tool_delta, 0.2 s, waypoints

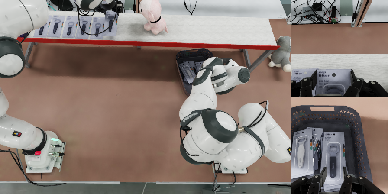R 431 1003 584, -8 86 50, 99 -1 17, 40. L -173 749 828, 1 93 37, 100 0 -2, 69. Camera 1075, 2 92 40, 100 -2 0

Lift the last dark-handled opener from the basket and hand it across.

R504493507503502502499 L500500498500500500460
